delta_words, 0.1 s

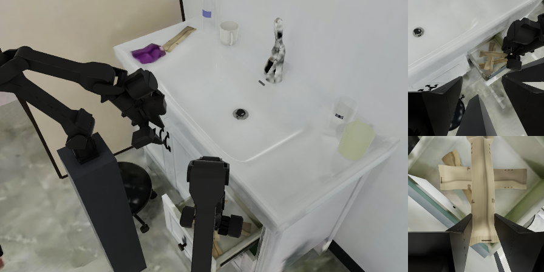R 26 1072 572, 5 98 21, 98 -1 -22, 27. L -129 798 733, 53 85 1, 2 0 -100, 61. Camera 890, 0 74 67, 100 0 0

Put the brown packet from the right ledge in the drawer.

R right 7 down 13 away 4 cw 1 close 7 L right 0 tipaway 0 close 1
